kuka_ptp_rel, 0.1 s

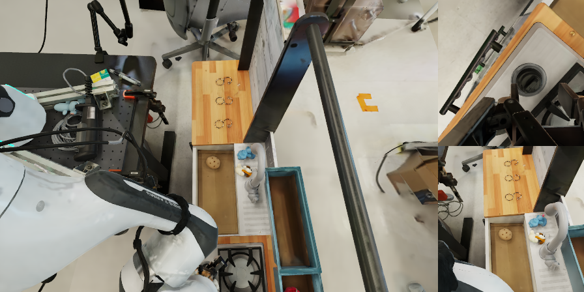R joints -30 59 -3 -90 7 150 8, 565 -361 178, 2 1 -100, 71 70 2, 50. Camera 592 -215 849, -3 33 -94, 100 8 0

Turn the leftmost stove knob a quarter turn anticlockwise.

PTP_REL {A1 0.08, A2 0.76, A3 -0.07, A4 0.53, A5 0.01, A6 0.18, A7 0.18}
GRIP(50.1)
